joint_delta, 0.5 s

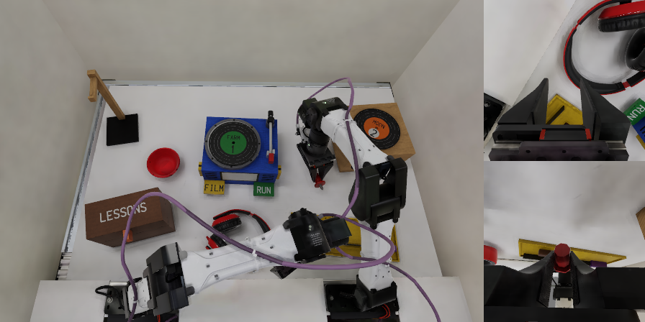R joints 16 134 116 -86 0 0, 349 -206 65, -23 -7 -97, 28 -96 0, 20. L joints -74 119 113 -86 -1 -18, 92 -38 150, 1 4 -100, 83 56 3, 39. Camera 35 49 887, 41 -2 -91, -1 -100 2

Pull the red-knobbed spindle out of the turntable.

R500500500500500500480 L497555434540480492499
